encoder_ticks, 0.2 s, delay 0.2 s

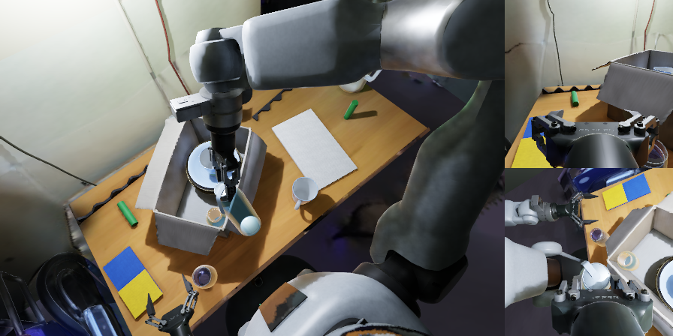R joints -96 -74 58 99 98 -30 -72, 331 -58 380, -36 33 -87, 90 -13 -42, 46. L joints 136 -79 -36 -135 -11 -7 3, 294 211 150, 95 -16 -27, -16 -99 2, 102. Camera 147 11 963, 30 -25 -92, -63 -77 0
954,1203,2705,3171,3168,1702,1231,46,3601,1153,1634,515,1928,1969,2081,102

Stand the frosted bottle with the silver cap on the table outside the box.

965,1253,2679,3251,3119,1772,1264,0,3601,1153,1634,515,1928,1969,2081,102
